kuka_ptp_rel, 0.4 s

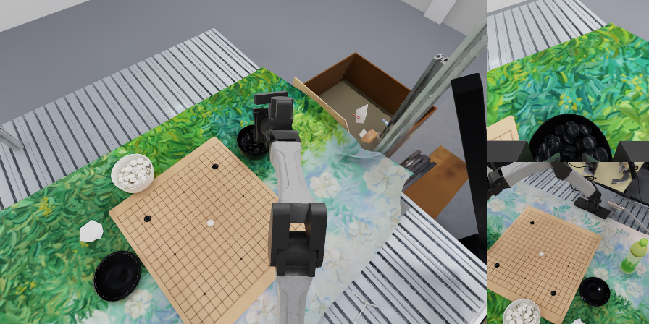R joints -38 138 118 -18 -16 -5, 518 -356 99, 76 -25 -60, -39 -92 -10, 26. Camera 150 -2 805, 39 -30 -87, -61 -79 0

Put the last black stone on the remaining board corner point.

PTP_REL {A1 -0.34, A2 2.51, A3 2.50, A4 0.07, A5 -0.29, A6 -0.23}
GRIP(27.0)
